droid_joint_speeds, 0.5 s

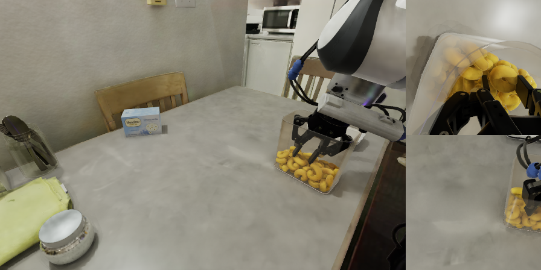R joints -10 12 10 -149 60 173 6, 458 -36 60, 25 14 -96, 89 35 28, 38. Camera 350 437 374, 60 -61 -51, -72 -70 -2

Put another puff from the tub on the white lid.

[0.00, 0.00, 0.00, 0.00, 0.00, 0.00, 0.00, 0.57]
